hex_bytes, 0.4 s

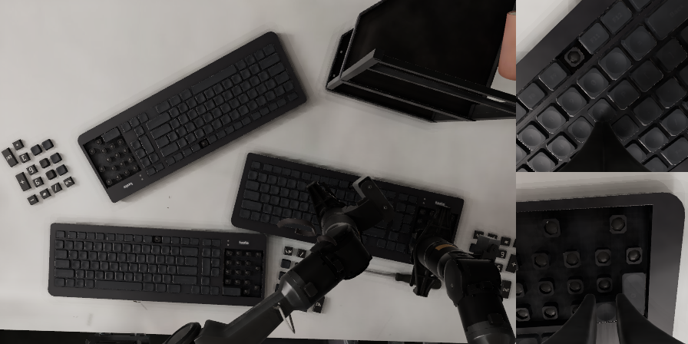R 293 848 -219, -1 100 -2, -22 -2 -98, 15. L 135 847 -159, 11 99 8, 58 0 -82, 0. Camera 872, -2 99 -10, 100 2 0

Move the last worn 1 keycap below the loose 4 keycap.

8758327057F481C7E8FFF8017FB8017FD7FE808FFF
